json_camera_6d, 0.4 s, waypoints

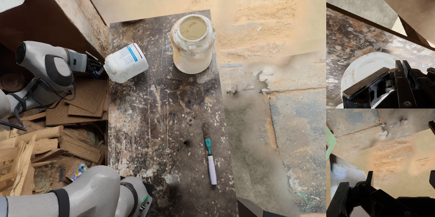R 536 53 380, 23 -23 95, -96 -20 18, 88. L -272 -188 890, 45 -6 89, -51 -84 20, 7. Camera 855, -13 -24 -96
{"right": {"position": [0.536, 0.053, 0.380], "rotation": [-0.146, 0.954, 0.264, -0.963, -0.198, 0.183], "gripper": 0.088}, "left": {"position": [-0.272, -0.188, 0.890], "rotation": [-0.732, 0.544, 0.410, -0.508, -0.837, 0.204], "gripper": 0.007}}

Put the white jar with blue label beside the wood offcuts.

{"right": {"position": [0.536, 0.053, 0.379], "rotation": [-0.146, 0.953, 0.264, -0.963, -0.198, 0.183], "gripper": 0.088}, "left": {"position": [-0.271, -0.196, 0.900], "rotation": [-0.746, 0.528, 0.407, -0.502, -0.846, 0.179], "gripper": 0.000}}
